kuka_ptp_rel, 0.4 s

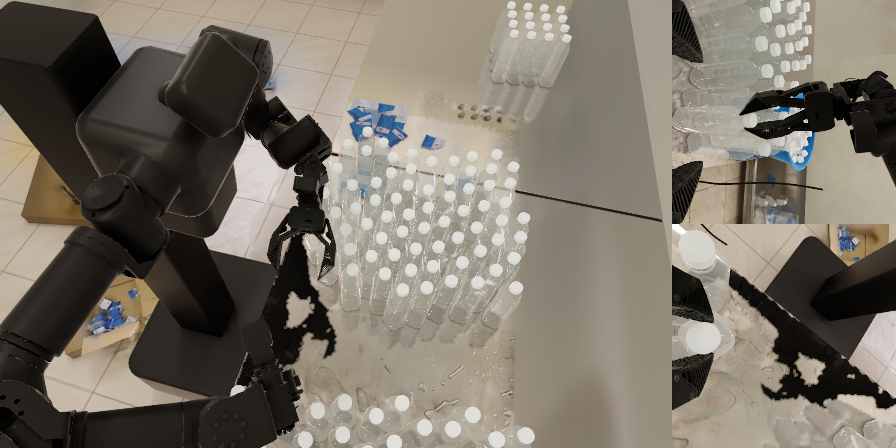R joints 78 -85 -59 -119 -6 -16 74, 244 -326 186, -23 30 -93, 81 59 -1, 30. L joints 3 23 -37 -147 -2 52 -46, 240 -137 271, 10 -93 -35, -99 -10 0, 86. Camera 431 -526 1148, -14 53 -84, 97 26 0

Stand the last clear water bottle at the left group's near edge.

R: PTP_REL {A1 -2.20, A2 0.82, A3 -2.87, A4 -7.54, A5 -3.11, A6 8.05, A7 3.65}
R: GRIP(0.0)
L: GRIP(86.1)
